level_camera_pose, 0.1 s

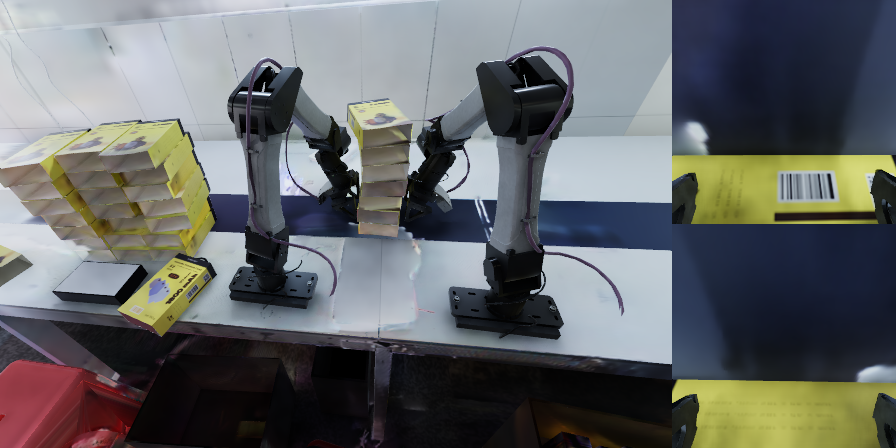R 170 537 685, -40 91 6, -15 0 -99, 90. L 17 537 713, 40 91 -6, 16 0 99, 90. Camera 572, -5 65 76, 100 8 0
R543634421460591506485500401090 L504634428540591494516500599090

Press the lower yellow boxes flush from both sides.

R542634422461592507485501401090 L505634428540591494516499599090
